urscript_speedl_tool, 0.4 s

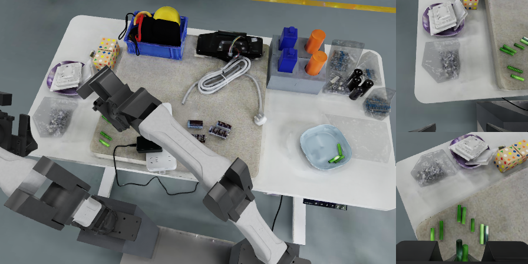R -213 733 373, -49 76 42, 63 -2 77, 14. L -456 700 290, 14 83 55, 97 -1 -23, 73. Camera 873, 0 91 42, 100 0 0

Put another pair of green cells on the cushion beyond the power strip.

speedl(in_tool([-0.011, -0.029, 0.073, 0.01, 0.00, 0.00]), a=5) # right
rq_move(255) # right
speedl(in_tool([0.000, 0.000, 0.000, 0.00, 0.00, 0.00]), a=5) # left
rq_move(2) # left
